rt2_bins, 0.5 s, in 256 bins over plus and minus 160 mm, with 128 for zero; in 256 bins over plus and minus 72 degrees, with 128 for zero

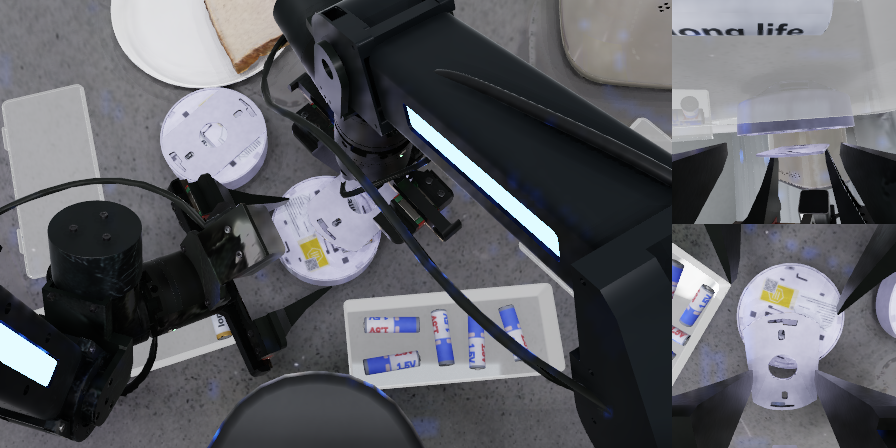R 395 -32 69, 0 0 -100, 77 64 0, 54. L 348 29 56, 41 -81 -42, 90 42 8, 82. Camera 158 -4 719, 30 0 -95, -2 -100 0

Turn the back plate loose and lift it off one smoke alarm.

0 142 87 158 128 129 126 123 131 128 129 127 131 131 4
